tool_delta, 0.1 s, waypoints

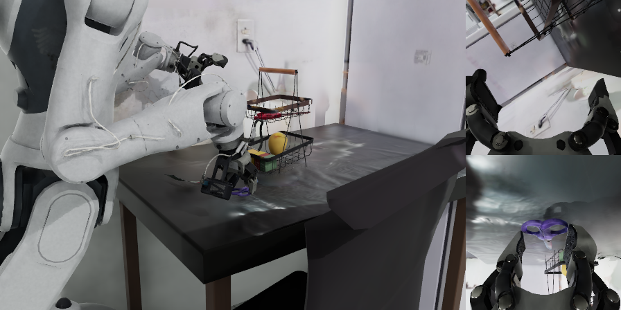R 25 359 1010, 22 90 36, -83 -2 56, 54. L -39 124 1388, 92 37 12, -39 85 36, 120. Camera 394, 0 26 97, 100 0 0

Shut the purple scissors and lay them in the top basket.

R462510465497493497483 L500499501500500500501
